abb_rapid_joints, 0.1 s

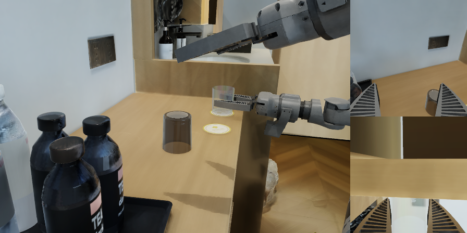R joints -56 -31 -51 -60 -155 -58 21, 490 -160 45, 97 25 3, -25 97 0, 76. L joints 129 -4 -8 -164 -4 18 -7, 337 256 254, 93 -1 -38, -2 -100 -1, 119. Camera 93 707 316, 52 -79 -33, -83 -56 0
T_ROB_R: MoveAbsJ [-56.3,-31.4,-51.3,-59.9,-155.5,-58.4,20.9], vmax, fine, tool0;
T_ROB_R: g_MoveTo 76.0;
T_ROB_L: MoveAbsJ [128.5,-3.7,-8.4,-164.3,-4.4,17.7,-6.8], vmax, fine, tool0;
T_ROB_L: g_MoveTo 119.2;

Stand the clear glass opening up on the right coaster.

T_ROB_R: MoveAbsJ [-55.7,-30.2,-51.5,-57.6,-155.2,-59.7,20.2], vmax, fine, tool0;
T_ROB_R: g_MoveTo 59.7;
